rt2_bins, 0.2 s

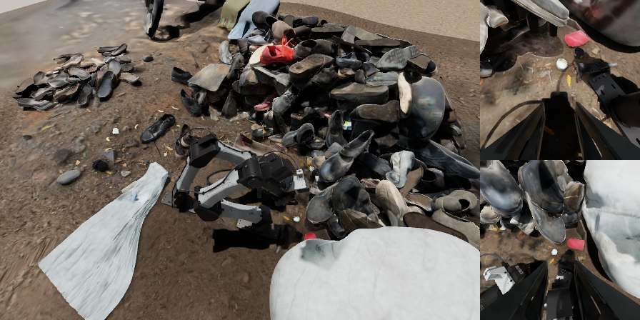R 38 -318 275, 22 -66 -72, -94 -33 1, 40. L 144 -267 73, -36 -69 -63, -91 41 7, 45. Camera -414 -250 1008, 60 20 -78, 31 -95 0

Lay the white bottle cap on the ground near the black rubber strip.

0 128 128 128 128 128 128 149 129 128 128 128 129 128 137
